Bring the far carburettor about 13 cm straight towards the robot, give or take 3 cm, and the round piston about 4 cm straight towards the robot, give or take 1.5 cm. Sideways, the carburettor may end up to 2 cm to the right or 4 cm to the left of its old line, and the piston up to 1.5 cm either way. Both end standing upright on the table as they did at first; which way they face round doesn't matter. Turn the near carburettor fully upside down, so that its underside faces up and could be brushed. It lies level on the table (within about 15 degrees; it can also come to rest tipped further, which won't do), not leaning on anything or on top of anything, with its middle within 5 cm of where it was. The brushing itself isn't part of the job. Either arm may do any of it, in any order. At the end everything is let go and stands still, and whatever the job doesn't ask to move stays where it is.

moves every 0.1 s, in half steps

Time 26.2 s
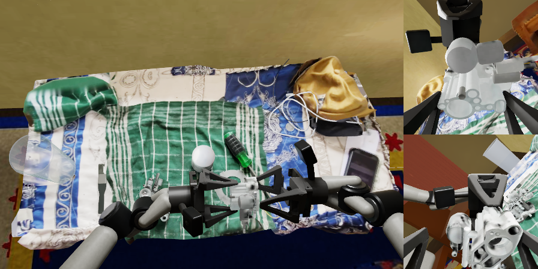C569 R539671284400499492494577564090e603620215 L530679284600500507505563423063e434657213

R557506516515488481500 L496502500499500510490
R527506518524478472500 L492506499497498520490
R506496527530472472500 L484508501493494536490
R504494530532470472500 L476514500489492545490
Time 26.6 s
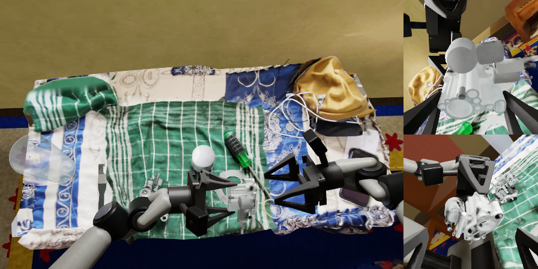C569 R545673287404519479497566575090e601619219 L528681283598518509496560420063e428653212

R508500527532472470500 L472512500491490547490
R506500527532472470500 L468514502491490547490
R508500529530472470500 L470514498490492549490
R508500529530472470500 L472512498490492549490
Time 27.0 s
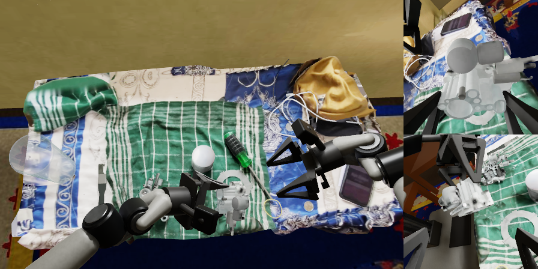C569 R547673292416545468494550586090e598616224 L523684282586550512484549414063e420642214

R508498529530472470500 L474508500491492547490
R508500529530472470500 L474508502491492547490
R510502529530472470500e480468523 L472510502490494549490
R508502527530472470500e480464523 L472506504492494550490
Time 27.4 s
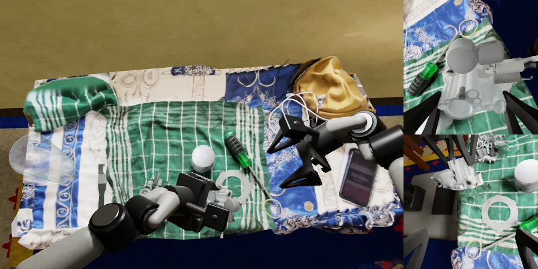C569 R549674297435567464484534593090e595612228 L517688281563577509474533409063e419632219

R510500531530472468500 L478502504493492548490
R510496535532474468500 L482500503493492548490
R510498535532474468500 L482502503493494548490
R510502531532472470500 L479504507493494548490
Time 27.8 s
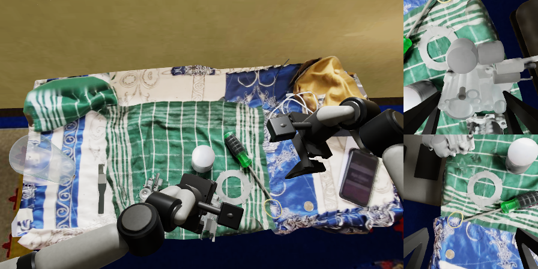C569 R552673303458586471472518594090e592608231 L513690279534594504469515406063e425624228

R506502530530472470500 L479504511493492548490
R506502530530472470500e485466509 L481506509493490548490
R506500530532470470500e485462507 L487514507495494538490
R512494535532472468500 L489522507498496528490
